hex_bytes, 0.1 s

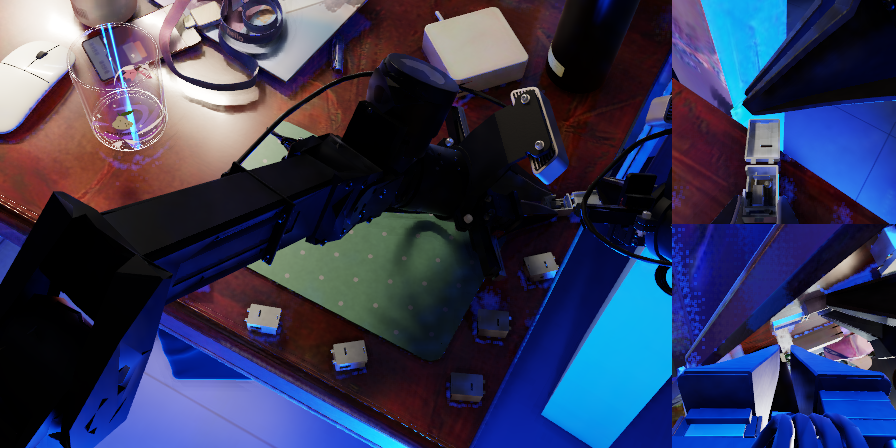R 257 670 447, -34 55 76, -93 -34 -16, 7. L 201 692 444, 88 45 11, 13 0 -99, 15. Camera 704, 2 85 52, 100 -3 0

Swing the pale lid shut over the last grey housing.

8087D57F87AA82B835FFF800800800800800800EFF
